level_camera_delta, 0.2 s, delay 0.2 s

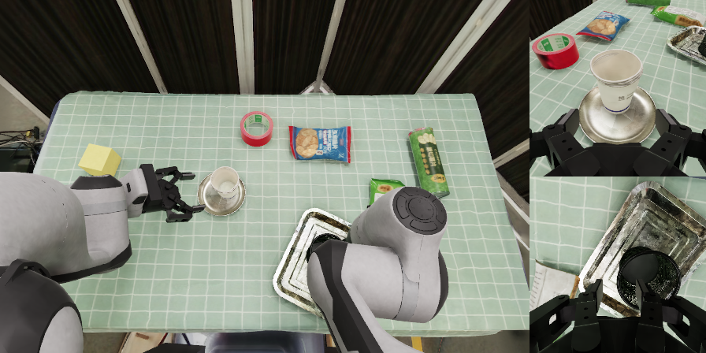R 204 709 106, 0 100 -1, -99 0 -12, 38. L -172 767 263, 76 57 30, 37 0 -93, 85. Camera 852, 1 93 37, 100 -1 0

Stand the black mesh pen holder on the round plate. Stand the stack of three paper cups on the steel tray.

R499507503500500500499 L509505506500500500500
